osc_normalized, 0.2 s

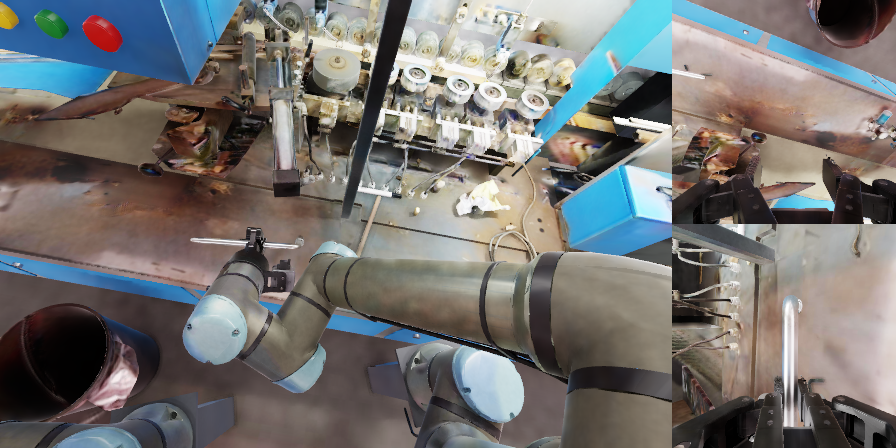R 342 54 136, 67 -14 -73, -71 18 -69, 15. L 351 390 418, 50 0 -87, 0 100 0, 59. Camera 70 1 768, 42 -18 -89, -19 -98 10

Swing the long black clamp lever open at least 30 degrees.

[0.016, 0.016, -0.022, -0.010, -0.020, -0.008, 1.00, 0.000, 0.000, 0.000, 0.000, 0.000, 0.000, -0.36]
